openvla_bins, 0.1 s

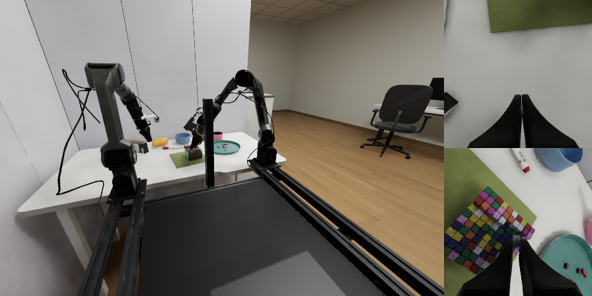R -150 -29 962, -31 42 85, 41 -75 52, 6. L -393 -47 894, 24 86 46, 42 34 -84, 0. Camera 442, 0 -92 -39

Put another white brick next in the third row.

128 128 128 142 112 93 7 128 128 128 128 128 128 0
